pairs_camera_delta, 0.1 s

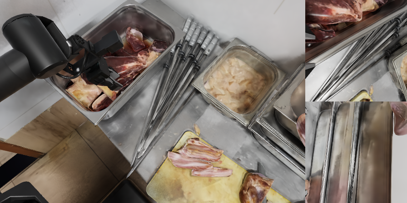R 430 321 561, 56 -61 56, 82 53 -23, 107. L -127 -71 684, 46 30 84, 32 82 -47, 41. Camera 803, 0 -38 -92

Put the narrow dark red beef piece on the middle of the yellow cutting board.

L: position x=-12 y=-2 z=+5 rotation rx=-0.9 ry=-1.6 rz=+1.7 grip=-1
